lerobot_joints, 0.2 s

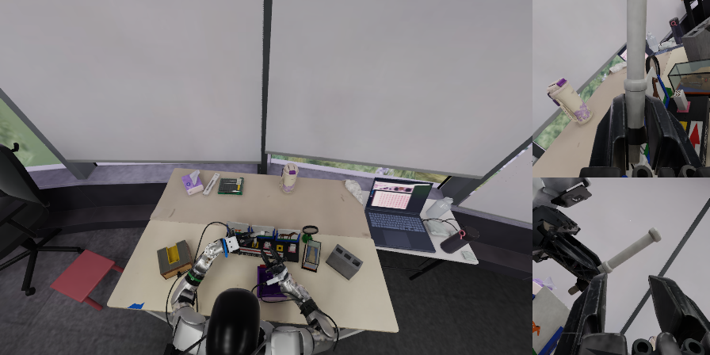R joints -20 -48 33 -7 -9 -38 -27, 291 -58 220, 58 60 55, 22 -77 60, 33. L joints -39 33 -15 -11 -18 10 -36, 349 2 219, 48 -88 1, -77 -42 -48, 14. Camera -56 -62 1019, 67 3 -74, 8 -100 3
{"right_j1.pos": -20.5, "right_j2.pos": -48.2, "right_j3.pos": 33.5, "right_j4.pos": -6.8, "right_j5.pos": -8.9, "right_j6.pos": -37.5, "right_j7.pos": -27.4, "right_grip.pos": 41, "left_j1.pos": -39.4, "left_j2.pos": 33.3, "left_j3.pos": -15.5, "left_j4.pos": -10.7, "left_j5.pos": -18.1, "left_j6.pos": 9.9, "left_j7.pos": -36.3, "left_grip.pos": 17}

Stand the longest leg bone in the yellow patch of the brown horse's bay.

{"right_j1.pos": -19.4, "right_j2.pos": -48.8, "right_j3.pos": 37.5, "right_j4.pos": -20.4, "right_j5.pos": 16.5, "right_j6.pos": -26.0, "right_j7.pos": -20.4, "right_grip.pos": 47, "left_j1.pos": -38.9, "left_j2.pos": 33.3, "left_j3.pos": -15.7, "left_j4.pos": -10.1, "left_j5.pos": -17.0, "left_j6.pos": 8.5, "left_j7.pos": -35.9, "left_grip.pos": 0}
